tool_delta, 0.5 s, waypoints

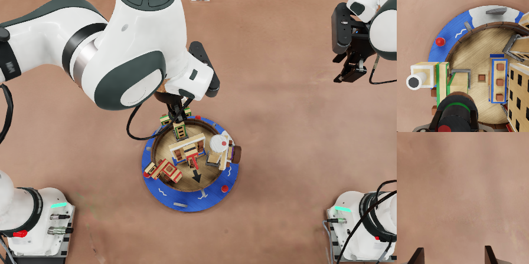R 401 577 386, 0 100 0, 16 0 99, 65. L -63 559 249, 0 100 -1, 36 -1 -93, 32. Camera 849, 0 95 32, 100 0 0

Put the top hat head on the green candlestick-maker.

R500500500500500500499 L500495508500499500468
